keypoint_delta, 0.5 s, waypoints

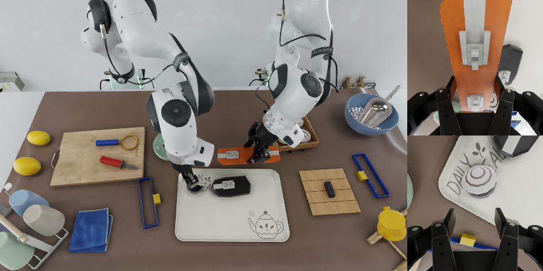R -54 792 394, 2 100 3, 52 1 -86, 56. L 164 781 481, -34 94 -3, 6 -1 -100, 62. Camera 891, 1 81 58, 100 -1 0

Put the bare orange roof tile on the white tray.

R490502498420483468401481449 L493528362507499527497499443
